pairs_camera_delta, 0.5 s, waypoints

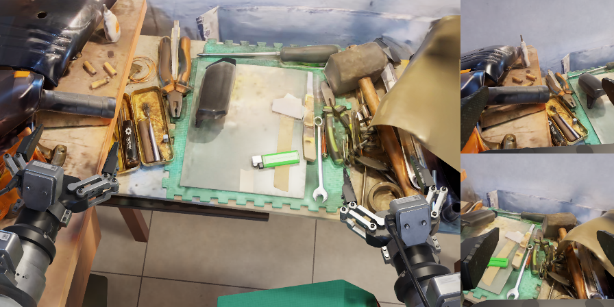R 198 16 899, -15 -75 64, 98 -20 0, 91. L -201 -28 899, 21 -75 63, 97 22 -6, 100. Camera 1044, 0 -37 -93

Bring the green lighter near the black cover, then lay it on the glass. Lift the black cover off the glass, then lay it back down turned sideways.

R: position x=-14 y=-15 z=+40 rotation rx=-5.9 ry=-0.6 rz=-20.6 grip=-15 | L: position x=+58 y=-23 z=+27 rotation rx=-8.8 ry=-1.4 rz=-1.1 grip=-9
